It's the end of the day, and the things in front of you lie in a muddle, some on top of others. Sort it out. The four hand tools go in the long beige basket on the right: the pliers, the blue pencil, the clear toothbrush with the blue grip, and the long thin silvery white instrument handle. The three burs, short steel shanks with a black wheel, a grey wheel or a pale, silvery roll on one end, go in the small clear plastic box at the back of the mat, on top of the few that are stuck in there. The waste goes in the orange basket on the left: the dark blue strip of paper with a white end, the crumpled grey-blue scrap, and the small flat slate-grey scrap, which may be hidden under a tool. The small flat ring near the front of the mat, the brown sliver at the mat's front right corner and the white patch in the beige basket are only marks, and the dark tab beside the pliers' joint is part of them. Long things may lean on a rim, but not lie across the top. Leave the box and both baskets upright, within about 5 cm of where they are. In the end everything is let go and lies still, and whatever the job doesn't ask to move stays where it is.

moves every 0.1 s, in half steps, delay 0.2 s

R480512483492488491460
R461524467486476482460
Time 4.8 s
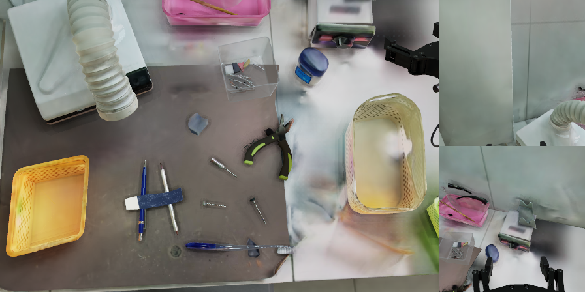C575 R576654333474560576595501532071e619644214 L409655324519529594598500480071e425680203

R451530459486474480462e537420503
R451534457486476482481e533416504
R462532463487482484492
R458530461487482486500
R454530460489478484500e519400523
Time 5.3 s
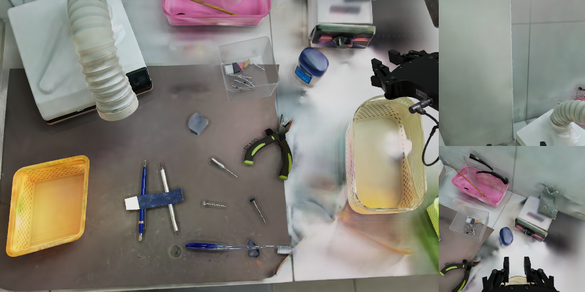C575 R566660324470571564587494548022e624630216 L409655324519529594598500480071e425680203

R459526465491480485500e517388523
R468532463488482482500
R458530461489480484500
R446516472492480491500
R447518470492480489500
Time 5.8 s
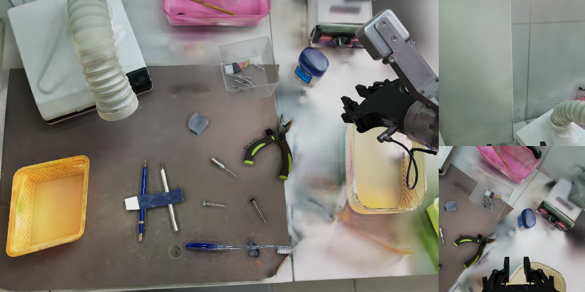C575 R557670314472582550577488563021e627618221 L409655324519529594598500480071e425680203

R446526464489478488500e495472550
R459520469491482487500
R462518475493482485500
R455526468491478483500
R459522469493480487500
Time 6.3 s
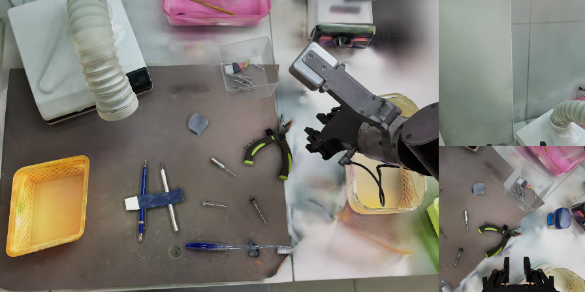C575 R545677305473589536563488576021e624620233 L409655324519529594598500480071e425680203

R460522473493480487500
R454532464489478484500
R462526473491480485500
R462528473491480485500
R459536467489480484500
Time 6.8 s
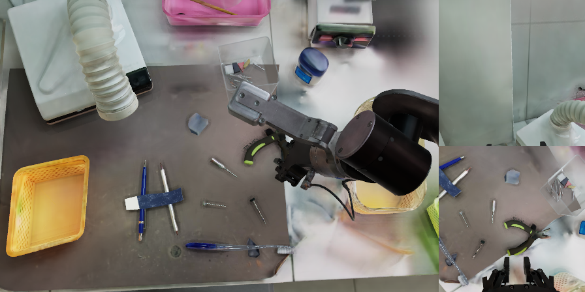C575 R534685296480595523547489588021e618613248 L409655324519529594598500480071e425680203

R463532468491482487500
R464532470491480487500
R461534467487480486500e433474566
R464530470489482486500e432474560
R481516487496490491500
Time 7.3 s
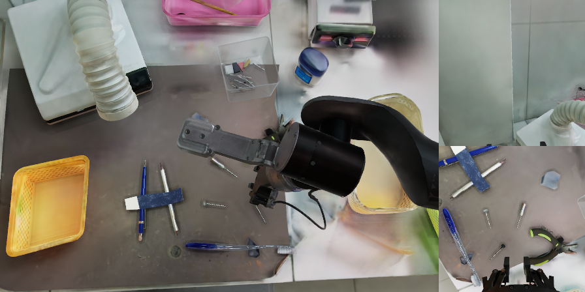C575 R524694287488599510530494595021e606608264 L409655324519529594598500480071e425680203

R484516489497492494500
R483518485495492493500e456474527
R482518481495490493500e451466530
R488510492497492494500
R491510494497494494500
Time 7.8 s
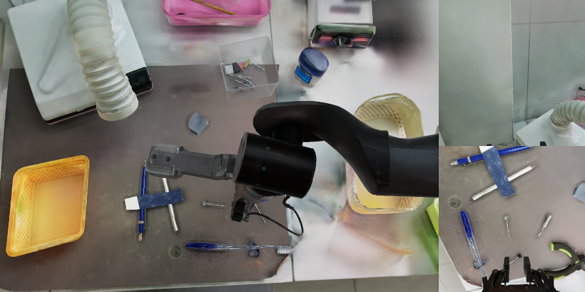C575 R518699282495600503520498598021e594604273 L409655324519529594598500480071e425680203

R491510496497494496500e464472515
R492510491497496496500e462462514
R496506501501496494500
R493508495499496496500
R493506495e469470508
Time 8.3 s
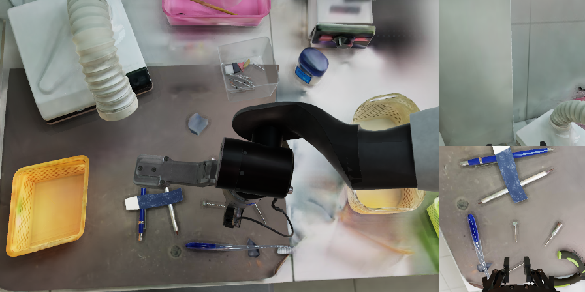C575 R515702280499600501515500599021e586598277 L409655324519529594598500480071e425680203

R497504496e476470505
R503498506
hold
hold
hold
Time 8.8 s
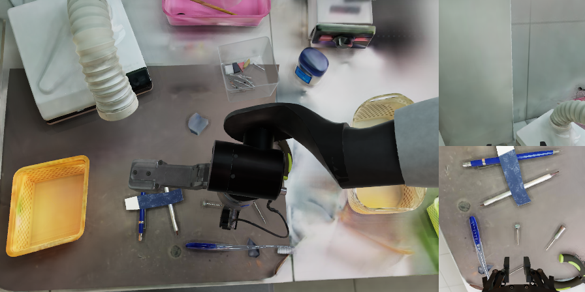C575 R514702279500600500514500599021e581594279 L409655324519529594598500480071e425680203

R496504501500498500500
R493508503
R493512503500498500500e469480506
R493512503e464474505
R496510509502496498500
R495508505
R496510501
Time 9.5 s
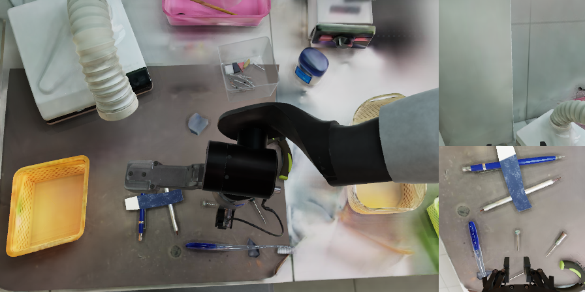C575 R513705280500600500512500599021e576591279 L409655324519529594598500480071e425680203

R496512501e482496503
R496514503e480496504
R497512505
R496514503500498500500
R496516501
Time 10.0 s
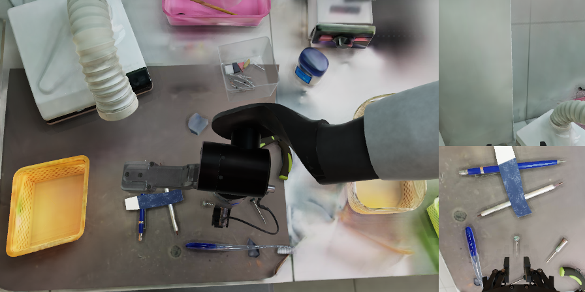C575 R511707281500600500512500599021e573591280 L409655324519529594598500480071e425680203

R498510498
R498506498
R500506500
R500508500
R500508502
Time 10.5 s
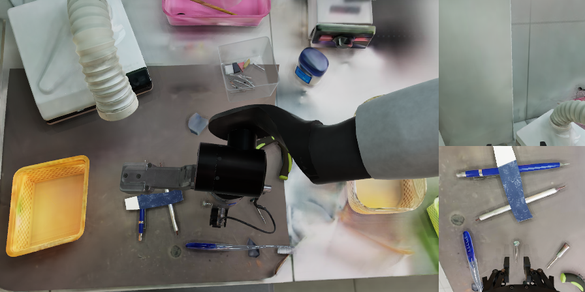C575 R511710281500600500511500599021e571592281 L409655324519529594598500480071e425680203

R500508502
R500508500
R500508500
R500508500
R500508500
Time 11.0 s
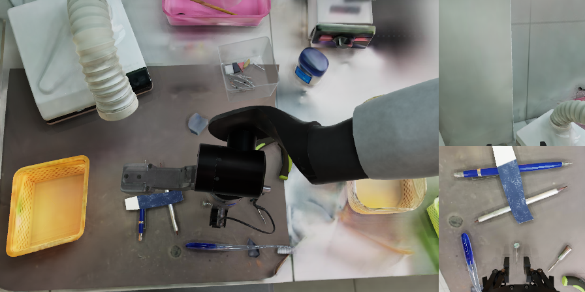C575 R511711281500600500511500599021e571593281 L409655324519529594598500480071e425680203

R500508500
R500508502
R500508502
R500508500
R500510500
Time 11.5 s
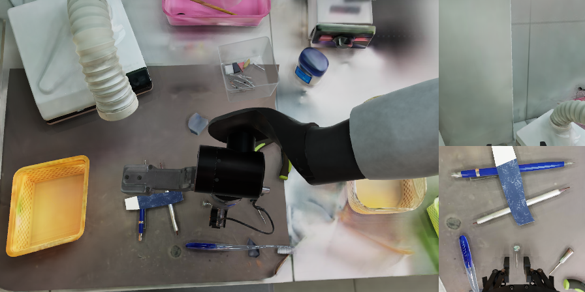C575 R511713281500600500511500599021e571594282 L409655324519529594598500480071e425680203

R500510500
R500508500
R500508500
R500508502e504516501
R500500500
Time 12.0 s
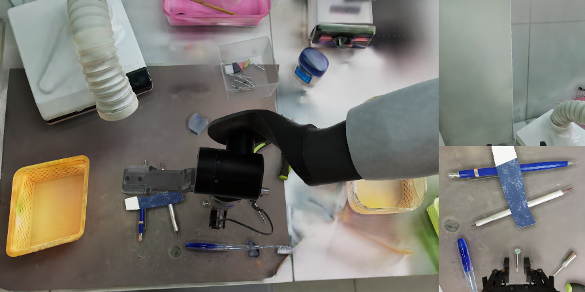C575 R511715281500600500511500599021e570596282 L409655324519529594598500480071e425680203

hold
R500498500
hold
hold
R500504498500500500480
R501508496498498498480
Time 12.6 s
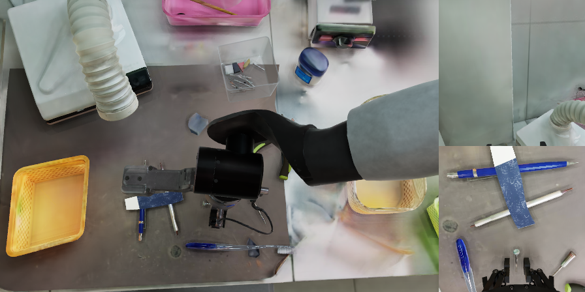C575 R511715281500600500511500599020e571597282 L409655324519529594598500480071e425680203

R501508496498498498490
R502504500
R502492500
R502478500
R502454508
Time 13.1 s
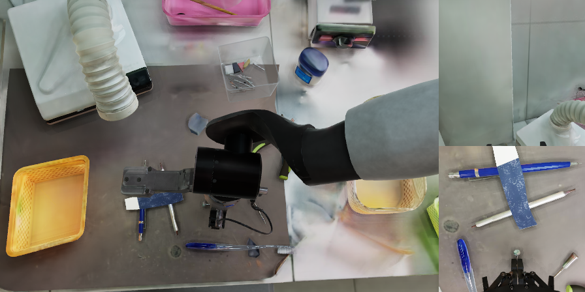C575 R511715281500600499510500600001e571596282 L409655324519529594598500480071e425680203

R501438516
R499460515
R499486506
hold
hold
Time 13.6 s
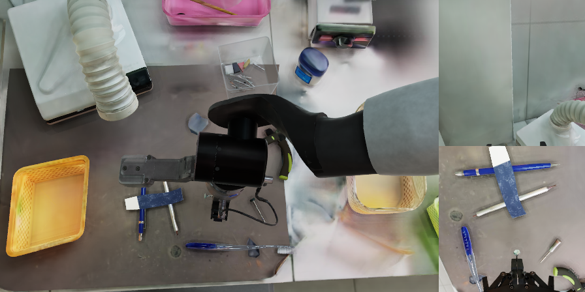C575 R511706283501600500510500600001e573590280 L409655324519529594598500480071e425680203

hold
R505482526500484500500
R512466551500468500500
R517464574502472500500
R517470574502476500500
R515478568504478499500
R515482568504476499500e506496497
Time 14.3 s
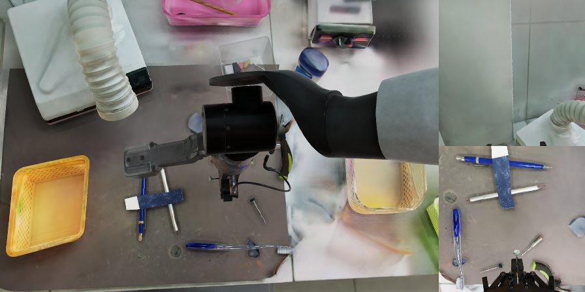C575 R513700292500600498490502599001e573585278 L409655324519529594598500480071e425680203

R516486572502474500500e508508500
R510490563500480502500
R515494564500480500500
R518494570502474500500e502520508
R517494568502478500500e510530508
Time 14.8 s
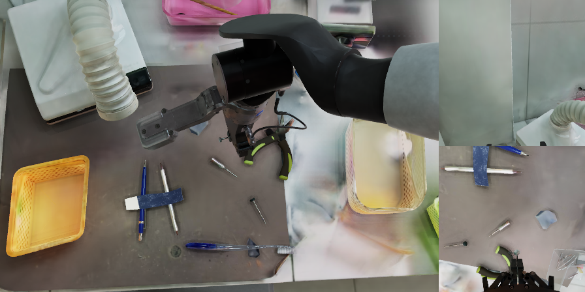C575 R516696308500600499468501595001e573583278 L409655324519529594598500480071e425680203

R512500561498480502500
R511500569500476500500
R515500566502478498500
R515508564502476500500e496544513
R517514564500474500500e497552515
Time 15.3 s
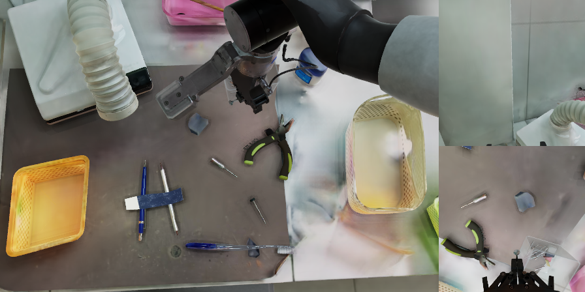C575 R520695325500600499447501585001e571587280 L409655324519529594598500480071e425680203

R511516555498480502500
R508520543500476500500
R506526531500472500500
R506524519500480498500
R504522511500486498500
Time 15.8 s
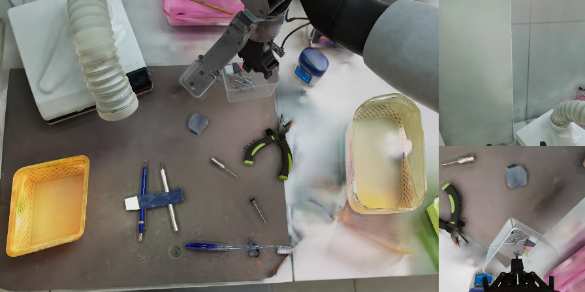C575 R523698338500600500428500569001e568596283 L409655324519529594598500480071e425680203

R501522506500486500500e501526504
R500522502500488500500e507524503
R498518498500492502500
R500516502500492500500
R502516502500490500500
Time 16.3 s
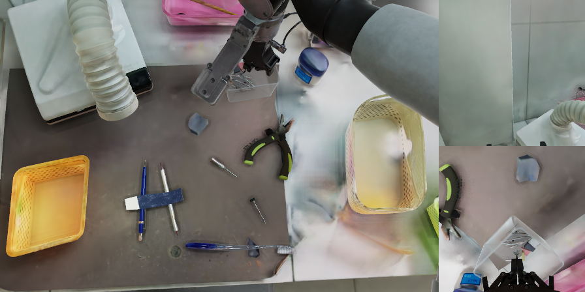C575 R523703341501600500419500559001e567601284 L409655324519529594598500480071e425680203

R502518502500490500500
R502512502500494500500
R500506502
hold
hold
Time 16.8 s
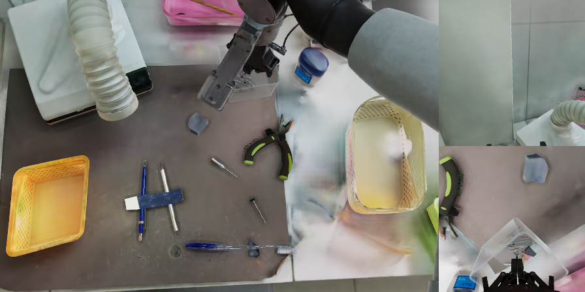C575 R524706341500600500416500554001e566603284 L409655324519529594598500480071e425680203

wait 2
R498514498
R496526499
R497520496500500498514
R500508498500500498513
R500500500500500500509
hold
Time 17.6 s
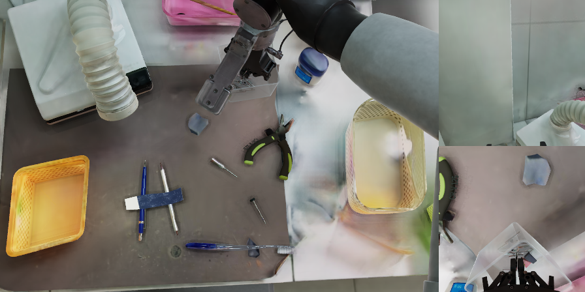C575 R523709341501600500415500553007e565605284 L409655324519529594598500480071e425680203

hold
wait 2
R503468495
R506436491500496500500
R513428485
R521438471500494502500
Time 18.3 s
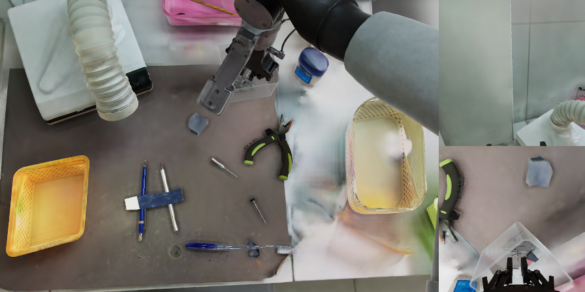C575 R524706340501600500415501553013e567603284 L409655324519529594598500480071e425680203

R532460457500494500521
R541474449500494500521
R536484452500496500514e562484476
R536498454e560496474
R531510451500496502500
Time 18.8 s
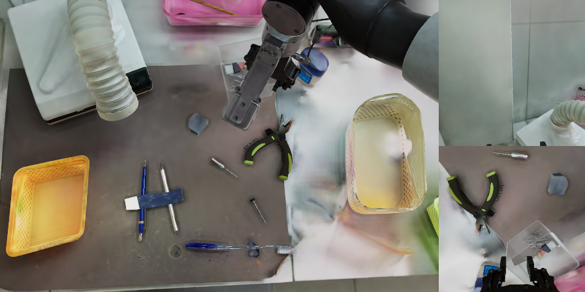C575 R531695330501600500413501548032e579592279 L409655324519529594598500480071e425680203

R530514455
R519508474
R513514483500498500500
R510520488
R509522484e519524494
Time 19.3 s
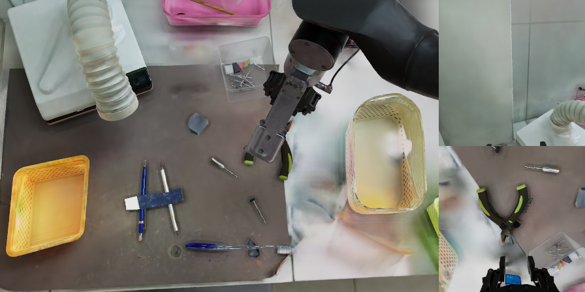C575 R538697321501600500411501546033e590592274 L409655324519529594598500480071e425680203

R508520486e519524494
R504516487498498502500
R504512491
R505512493
R504514491
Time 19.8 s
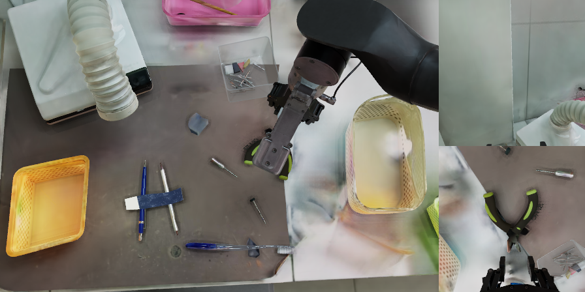C575 R540702318501600500411500545033e593595273 L409655324519529594598500480071e425680203

R504514491
R505510493
R502504498e508512498
Re506510499
hold
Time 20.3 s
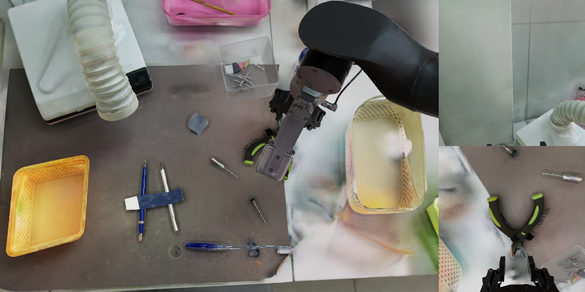C575 R541704317501600500410501544033e594596273 L409655324519529594598500480071e425680203

hold
hold
R498514502
R496528503500498500500
R496544503
R498554500
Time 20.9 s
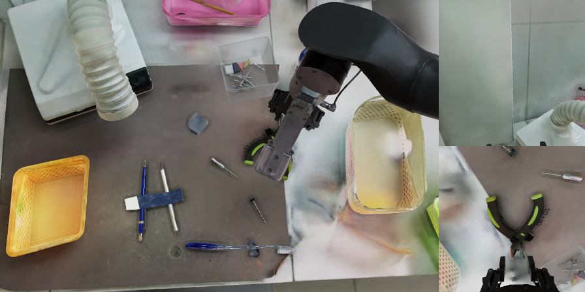C575 R541706317500600501410500544033e594598273 L409655324519529594598500480071e425680203

R502540498
R502520498e504522499
R500506500500498500467e507518497
R500504498500500500467
R500502500500500500476
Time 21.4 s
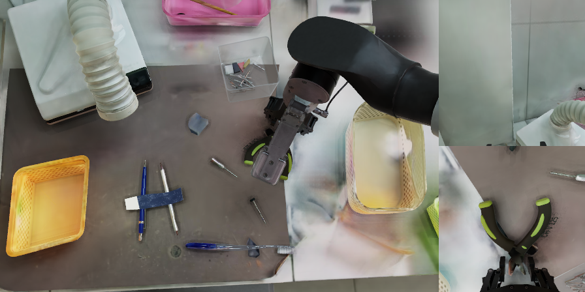C575 R541714317501600500410501543029e592603275 L409655324519529594598500480071e425680203

R500502500500500500476
R500488500500500500476
R500474500
R506440499
R512416498
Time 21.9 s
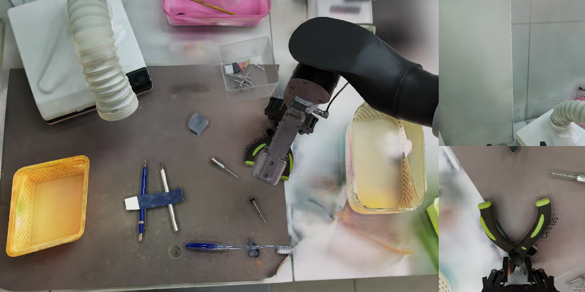C575 R541713317501600500410501543024e593604274 L409655324519529594598500480071e425680203

R507442503
R499478504
R500496498
hold
hold
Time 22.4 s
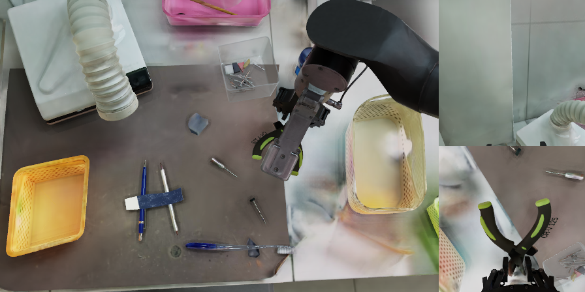C575 R543702317501600500410501543024e597598271 L409655324519529594598500480071e425680203

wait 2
R517468495502494500490
R537436491506486499490
R566424491508484498490
R582430484508486498490
R582454484508490498490
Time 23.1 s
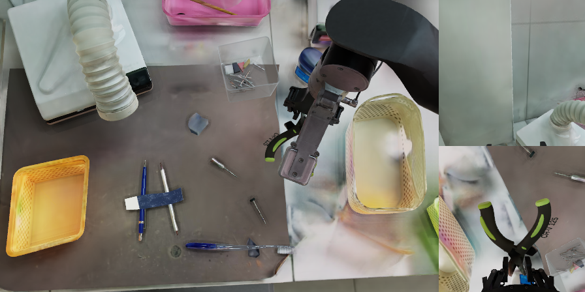C575 R548694315501600502407500537024e602595266 L409655324519529594598500480071e425680203

R572474484506492499490
R570484484504492499490
R545490491502494500490
R547500489504494499490
R560506486506492499490
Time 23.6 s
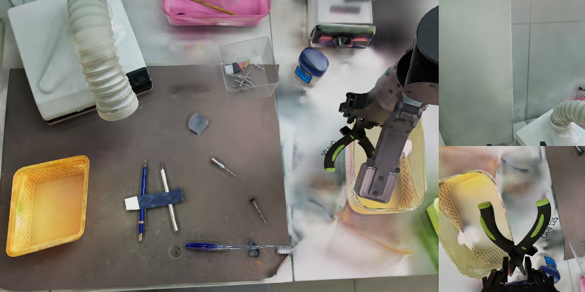C575 R566685310502600507404500528024e616594249 L409655324519529594598500480071e425680203

R570510482504492499490
R552520486504490499490
R537530489506488499490
R520552490504488499490
R509566492502490500490
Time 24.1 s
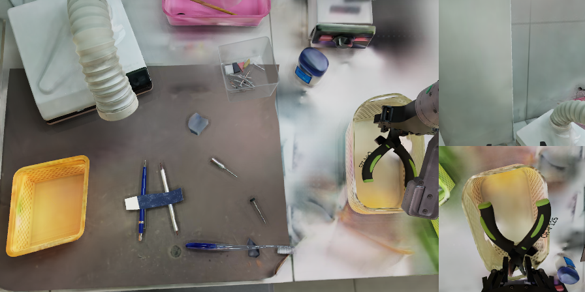C575 R580687308502599512402500518024e622599239 L409655324519529594598500480071e425680203

R505552493500494498490
R503542495e499520506
R502540500e500520508
R503542495
R504534497
